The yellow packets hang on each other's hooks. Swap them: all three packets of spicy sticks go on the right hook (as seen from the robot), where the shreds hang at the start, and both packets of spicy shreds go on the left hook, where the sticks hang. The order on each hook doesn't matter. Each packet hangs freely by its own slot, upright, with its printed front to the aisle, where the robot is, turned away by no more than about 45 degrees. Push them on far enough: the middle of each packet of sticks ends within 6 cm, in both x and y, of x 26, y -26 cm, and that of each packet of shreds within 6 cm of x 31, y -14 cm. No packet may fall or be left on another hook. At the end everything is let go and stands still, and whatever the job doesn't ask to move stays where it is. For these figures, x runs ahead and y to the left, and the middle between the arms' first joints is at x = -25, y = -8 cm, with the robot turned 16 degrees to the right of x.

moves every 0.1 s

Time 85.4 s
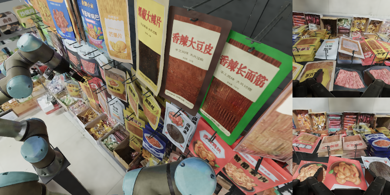C547 R549650300531589535427498569088 L411650427530588536425499566088

R493502506497492496460 L496498500497495498500
R486503513494484491460 L492497500494489496500
R474506523490472484460 L486494501490481493500
R468508529488465481460 L484494501488478491500
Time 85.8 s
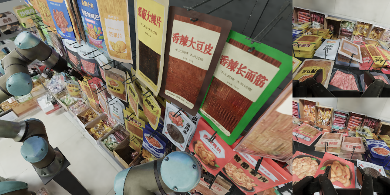C547 R544651304534588534417510555057 L408650427530589534417506556088

R462509533486460478460 L482492502487475490500
R462509534485459477460 L482492501487475491500
R461509534485459476463 L482492501486475491500
R461509534485458477478 L482493501486475491500
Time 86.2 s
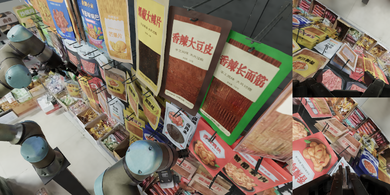C547 R531655317540584537409542502008 L401647427530591528406524525088

R462509534485459477492 L482493501486475490500
R463509535485459476500 L482492501487475490500
R465510538484463472500 L482492501487475490500
R467509540484465469500 L483492502487475491500
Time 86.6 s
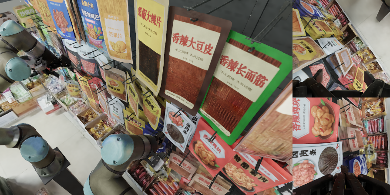C547 R515658332547577544446564446000 L394644427534591522409538484088

R470508542484470464500 L483492502486475491500
R474506542484473461500 L482492501486475491500
R475506543486476459500 L482492501487475490500
R476506543486477460500 L482492501487475490500
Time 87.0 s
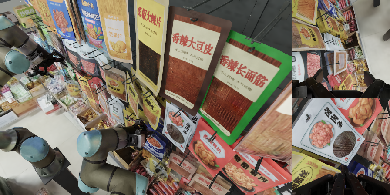C547 R506660348565558549502563423000 L387641428539591517424542450088

R477506541487478462500 L482492502487475490500
R478505539487479464500 L482492502486475491500
R480505536488480466500 L482492502487475491500
R480506535489481467500 L482492501486475491500
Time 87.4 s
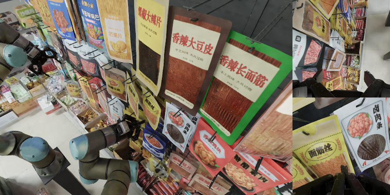C547 R499662361572537559544542421000 L381639428543589515447539425088

R481506534489481467500 L482492501487475490500
R480505534489481468500 L482492502486475490500
R484504528491485474500 L482492502487475490500
R487503522494489480500 L482492502486475491500
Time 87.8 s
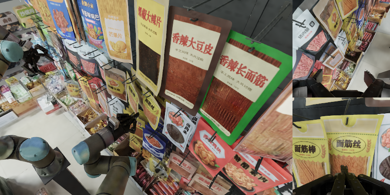C547 R492663374567516573573506432000 L374636429550585515483527405088

R493502511497494490500 L482492501487475491500
R497501505499497496500 L482492502487475491500
L482492502487475490500
L483492502487476491500
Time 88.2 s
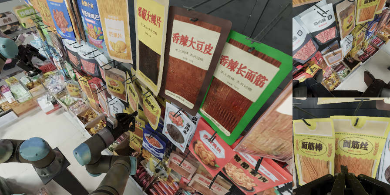C547 R491664376565513575576500435000 L368633429554582517512512402088

L486493501490481493500
L490495501492486495500
L495497501496493497500
L498499501498497498500
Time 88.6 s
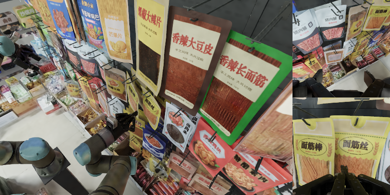C547 R491664376565513575576500435000 L364632430557580519532499405088

hold
hold
hold
hold
R507500508
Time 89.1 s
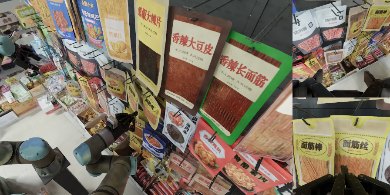C547 R491664376565514575576500435000 L364632430557580519532499405088

R514500516
R521499523
R522499525
R518500520
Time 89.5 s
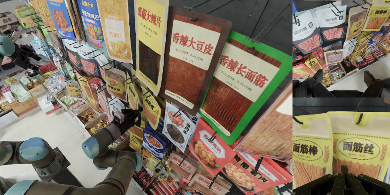C547 R498664383565513575576500435000 L364632430557580519532499405088

R512501514
R508501509
R507500509
R507500509
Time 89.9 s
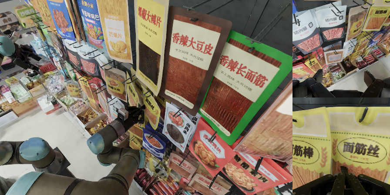C547 R501664387565514575576500435000 L364632430557580519532499405088

R506501509
R507501508
R507501508
R497499496
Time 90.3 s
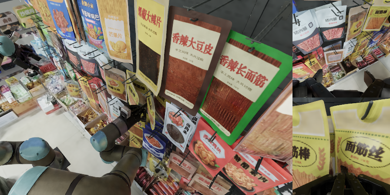C547 R504665390565514575576500434000 L364632430557580519532499405088

R486497485
R474495470
R470494465
R468494461
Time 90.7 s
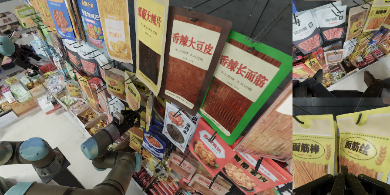C547 R495664380565514575576500434000 L364632430557580519532499405088

R469495461499499500500
R485498467499492500540
R500502472500486500540
R513503479501483500540
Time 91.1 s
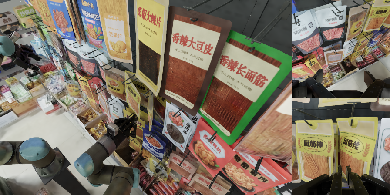C547 R490664368556514582583500444018 L364632430557580519532499405088

R513504482500483500540
R514503486500485500530
R513504486500485500518
R513504487500487500506
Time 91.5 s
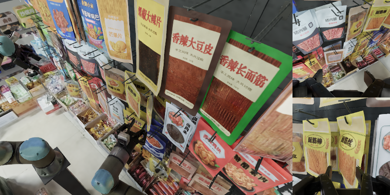C547 R495666362538514591592500461054 L364632430557580519532499405088

R513503486500487500500
R512503487500487500500
R512504487501487500500
R512504488500487499500
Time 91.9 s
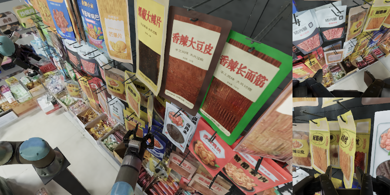C547 R500667357522514596597500477055 L364632430557580519532499405088

R512504488500488499500
R507501492500492499500
R503500497
hold
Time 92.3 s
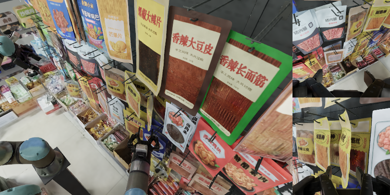C547 R502668355514514598599500486055 L364632430557580519532499405088

hold
hold
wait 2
R504500512500496500491
R509500524500491500491
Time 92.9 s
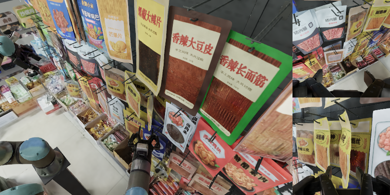C547 R502668356513514598599499487055 L364632430557580519532499405088

R512501534500488501469
R512500534500488501477
R507500531500491500478
R503501527500494500493
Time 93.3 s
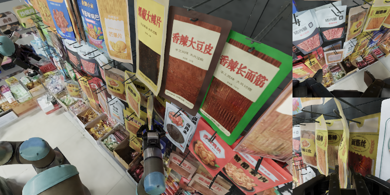C547 R507668369498514599600500502024 L364632430557580519532499405088

R499501523
R500501522500498500500
R500500514500499500476
R500501506500499500476
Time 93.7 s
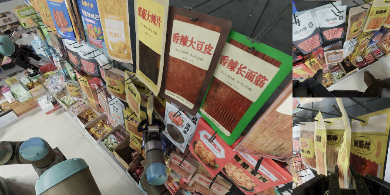C547 R507668376495514599600500505018 L364632430557580519532499405088

R500500500500500500476
R500500500500500500487
R500500500500500500488
R500500500500500500488
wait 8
R489496490493501508490
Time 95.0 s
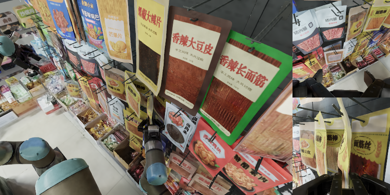C547 R507668376495515599600501505011 L364632430557580519532499405088

R478492480486502516490
R470487472481503522490
R470485473480503522490
R472481475481503521490
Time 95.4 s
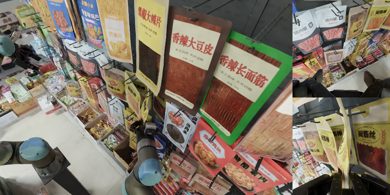C547 R496664367491536593596528498011 L364632430557580519532499405088

R473478477482503521490
R478480481486502517490
R482482484489501513490
R488489490495500506490
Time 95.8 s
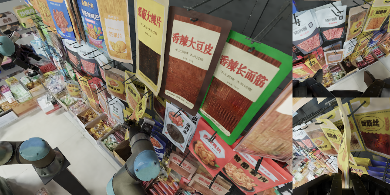C547 R488657360485549586588546490011 L364632430557580519532499405088

R492493493
R494499494
R493502492
R488507486
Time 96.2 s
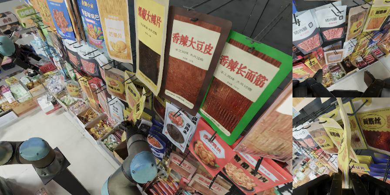C547 R485656357484549586588547489011 L364632430557580519532499405088

R484511481
R482510480504500495490
R483507482508500491490
R486500487516500483490
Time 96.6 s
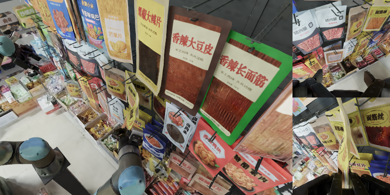C547 R479659351488544589591541493011 L364632430557580519532499405088

R488494490520499479490
R490493494520499479490
R491494496516499484490
R488497502511500491490
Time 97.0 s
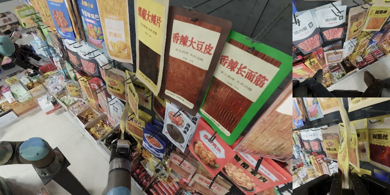C547 R475657349495524597598518500011 L364632430557580519532499405088

R484497506507500495490
R474499514503499501490
R469499519500499504490
R458499527499498508490
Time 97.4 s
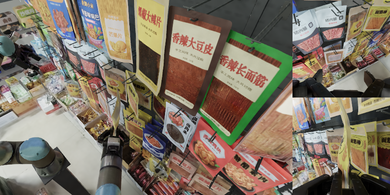C547 R467656353494520598598518502011 L364632430557580519532499405088

R452498531498499509490
R444498537498498512490
R441498540497499514490
R440499543497499517490
